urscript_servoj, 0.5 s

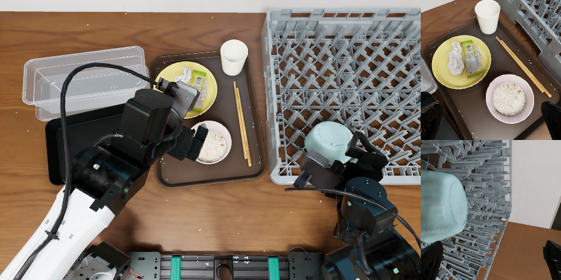R joints 24 26 22 -25 34 -71, 237 -251 196, 89 -23 -39, 37 -13 92, 91. L joints -29 65 56 -36 0 -1, 296 91 227, 63 -33 -70, -47 -88 -1, 91. Camera 62 33 786, 32 0 -95, 0 -100 0
servoj([0.4258, 0.4464, 0.3894, -0.4423, 0.5935, -1.2473]) # right
rq_move(0) # right
servoj([-0.5145, 1.1426, 0.9764, -0.6226, -0.0007, -0.0119]) # left
rq_move(1) # left

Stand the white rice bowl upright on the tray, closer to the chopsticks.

halt
